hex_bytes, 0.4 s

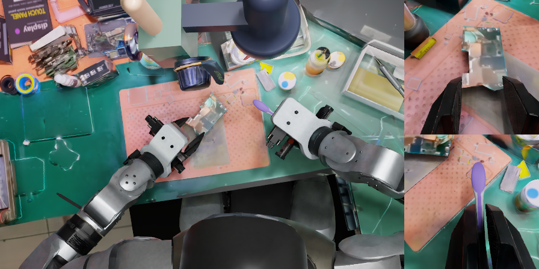R 30 806 54, -58 70 41, 59 1 81, 7. L -122 834 37, 55 61 58, 72 1 -69, 35. Camera 865, -13 99 3, 99 13 0

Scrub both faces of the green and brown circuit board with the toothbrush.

7E17FC82D8177F57E1FFF8728E58BC81780C7F0FFF
